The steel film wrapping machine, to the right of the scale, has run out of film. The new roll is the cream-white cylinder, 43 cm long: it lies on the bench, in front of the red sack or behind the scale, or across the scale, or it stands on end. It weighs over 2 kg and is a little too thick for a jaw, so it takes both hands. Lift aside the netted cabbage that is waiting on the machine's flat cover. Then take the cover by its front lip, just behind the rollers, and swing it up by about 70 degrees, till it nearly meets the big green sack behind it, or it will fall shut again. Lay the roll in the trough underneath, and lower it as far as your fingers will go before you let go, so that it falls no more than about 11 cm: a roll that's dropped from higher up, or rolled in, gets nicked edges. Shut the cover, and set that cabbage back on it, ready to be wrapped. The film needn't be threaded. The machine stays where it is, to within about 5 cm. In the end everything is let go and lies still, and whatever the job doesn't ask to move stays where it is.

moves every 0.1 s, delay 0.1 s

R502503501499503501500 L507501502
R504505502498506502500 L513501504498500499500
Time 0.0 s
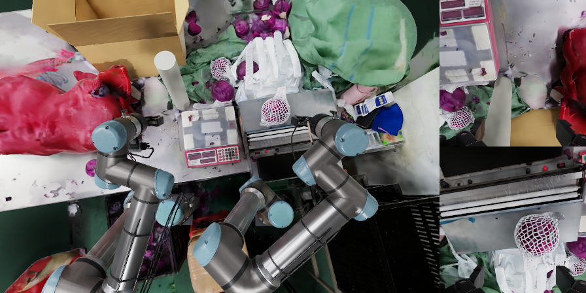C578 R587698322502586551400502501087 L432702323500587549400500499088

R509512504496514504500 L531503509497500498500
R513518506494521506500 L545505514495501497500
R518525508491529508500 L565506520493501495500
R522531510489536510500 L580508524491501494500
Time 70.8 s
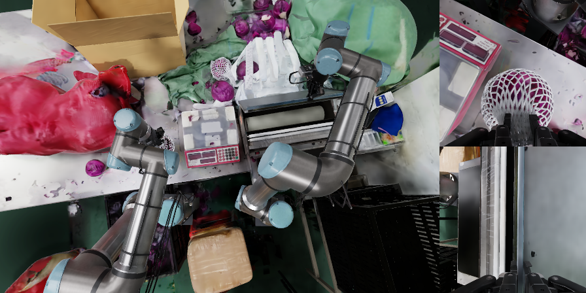C578 R606730354505593464485536592010 L431740307500600500417499444026

R507535464514500502490 L577444525
R506537467514500502490 L580451526
R506539469515500502490 L583458527
R506542472515500502490 L586469529
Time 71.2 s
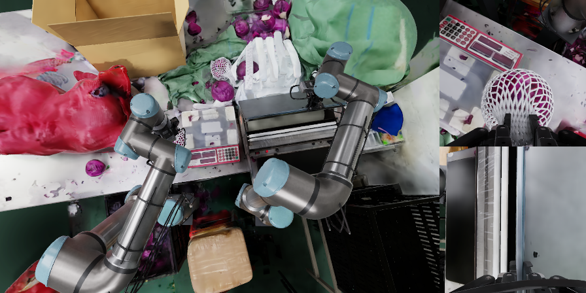C578 R608738345504597475484525596012 L449727313499600500417499444026

R505543475515500502490 L589478530
R505544478514500502490 L592485531
R504543481513500502490 L594490532
R504539485512500502490 L595492533
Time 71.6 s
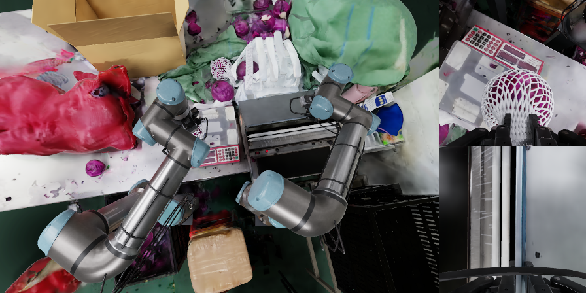C578 R609748339502599487484513598013 L470720321499600500417499444026

R503535488511500501490 L596494533
R503528491508500501490 L596495533
R502522493506500501490 L596495533
R502514495504500500517 L596495533
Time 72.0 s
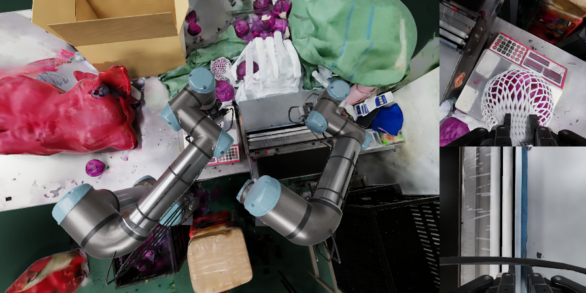C578 R609757336500600497484503599014 L492719329499600500417499444026

R501509497502500500517 L596495533
R501505497501500500517 L595495533
R501503498500500500517 L595495533
R501498498500500500517 L595496533
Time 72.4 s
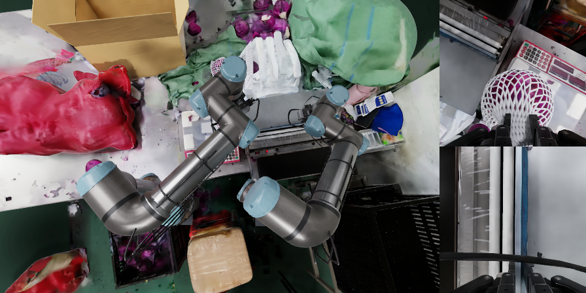C578 R610759335500600499484501599022 L515717337499600500417499444026

R501493500 L595496533
R504483499 L594497532
R507474497 L594497532
R516460493 L588502529
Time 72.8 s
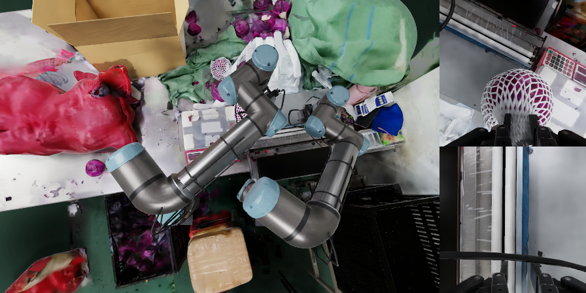C578 R610758335500600499484501599031 L538716346499600500417499444026

R524449489 L583506526
R534439484 L572515521
R543433480 L563521516
R545434478 L549526511
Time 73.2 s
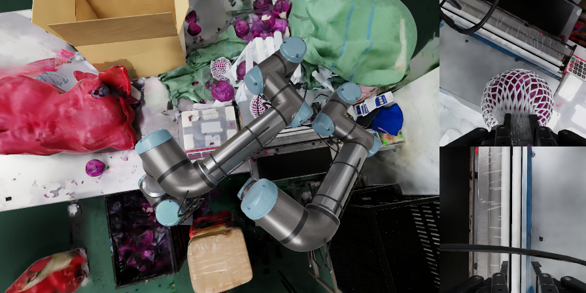C578 R615747332500600499484501599031 L557718352499600500417499444026

R545438478 L539528508
R537449481 L527526505
R530459485 L519523503
R520473490 L511517502
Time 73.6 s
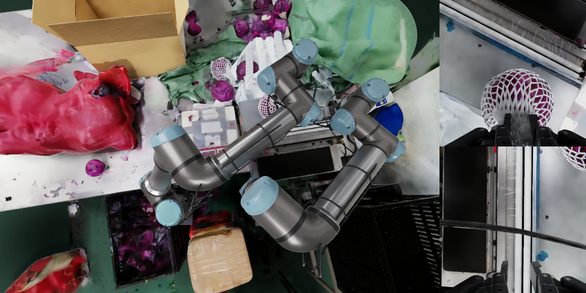C578 R625733327500600499484501599031 L567724355499600500417499444026

R512483494 L506514500
R507491497 L503510500
R504495498 L502506500
R502497499 L501504500
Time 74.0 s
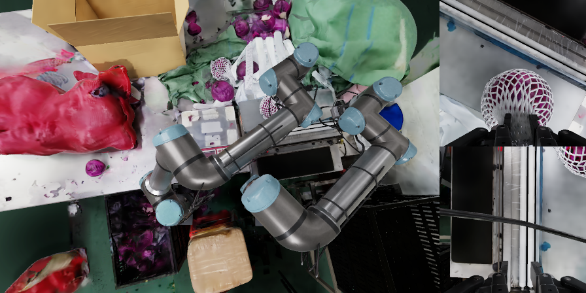C578 R629728326500600499484501599031 L569727355499600500417499444026

R501498500 L501502500
hold
hold
hold
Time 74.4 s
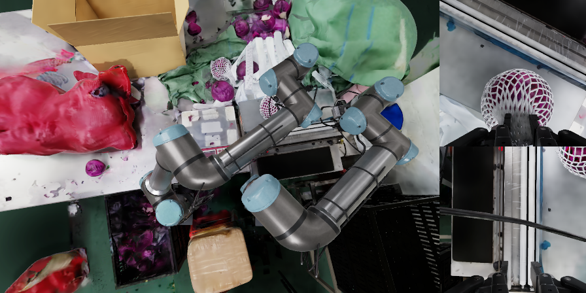C578 R629727325500600499484501599031 L569728355499600500417499444026

hold
hold
L500500499500500500540
L500500499500500500540
L500500499500500500540
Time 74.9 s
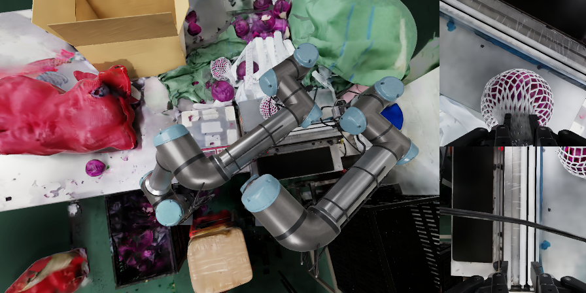C578 R629727325500600499484501599031 L570728355499600500417499444026

L500500499500500500540
L499495500500500500530
L499490500500500500515
L499478500
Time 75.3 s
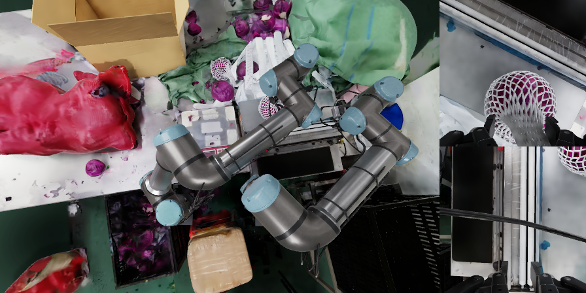C578 R629727326500600500484501599031 L570728355499600500417499444065

L498468500
L494455495
L489446491
L480439483
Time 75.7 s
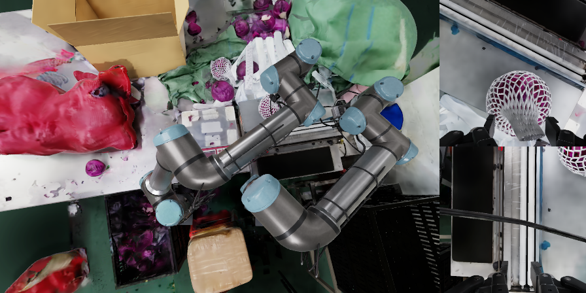C578 R629727326500600499484501599031 L569721354500600500417499444065

L472435475
L468437471
L465442469
L470453473
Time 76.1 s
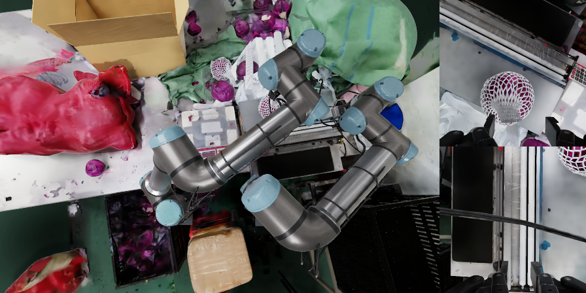C578 R629727326500600499484501599031 L564706349499600500417499444065

L475463477
L483475485
L489485491
L494491495
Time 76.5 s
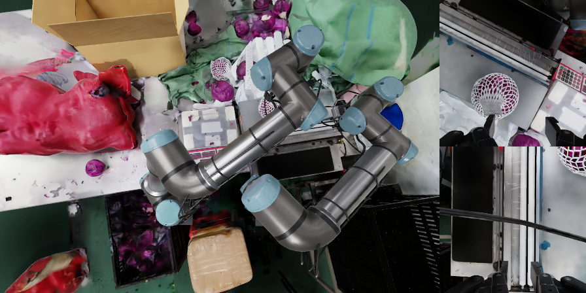C578 R629727326500600499484501599031 L558697344499600500417499444065

L497495498
L498497499
L499498499
hold
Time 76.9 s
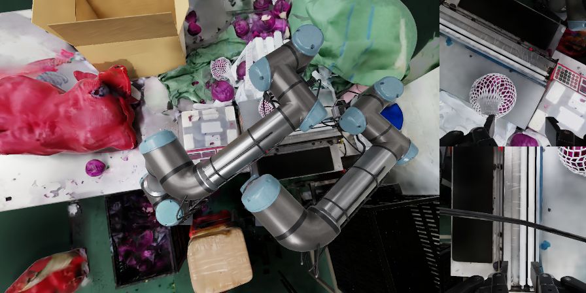C578 R629727326500600499484501599031 L556696343499600500417499444065

hold
hold
hold
hold
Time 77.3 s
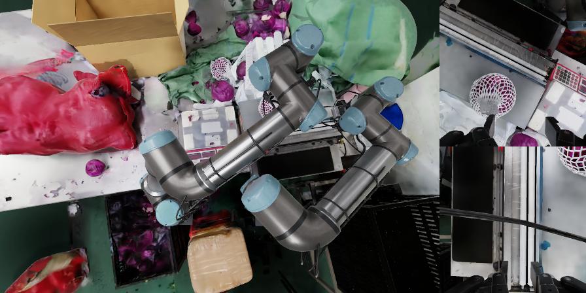C578 R629727325500600499484501599031 L556695343499600500417499444065

hold
hold
hold
hold
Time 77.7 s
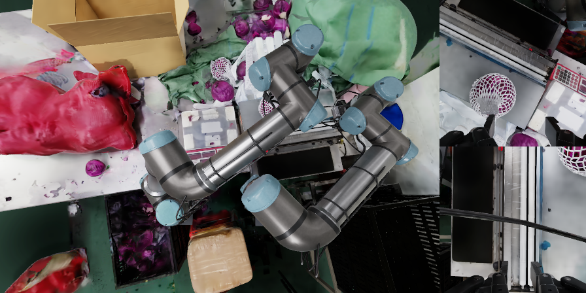C578 R629727325500600499484501599031 L556695343499600500417499444065

hold
hold
hold
hold
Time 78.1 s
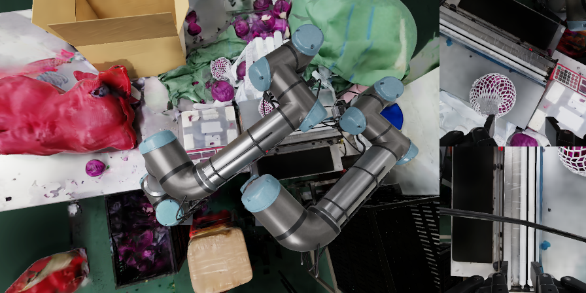C578 R629727325500600499484501599031 L556695343500600500417499444065

hold
hold
hold
hold
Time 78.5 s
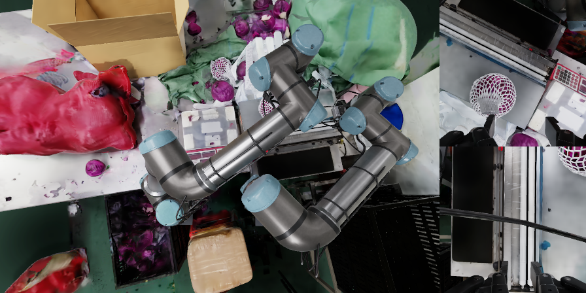C578 R629727325500600499484501599031 L556695343500600500417499444065

done
